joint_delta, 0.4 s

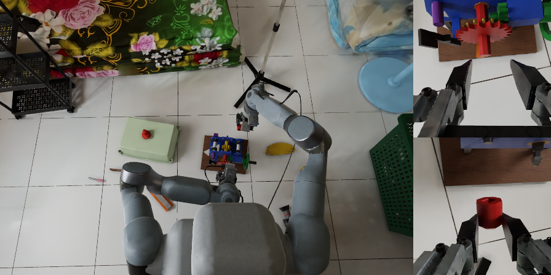R joints 22 77 -107 47 -14 45 -25, 581 -128 167, -3 15 -99, 8 99 15, 26. L joints 17 -70 70 -111 -101 2 -87, 330 -45 206, 50 -4 -87, -19 -98 -6, 41. Camera 59 51 1515, 32 0 -95, 0 -100 0

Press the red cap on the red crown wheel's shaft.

R494528521556537393455486 L458467560559467415520501
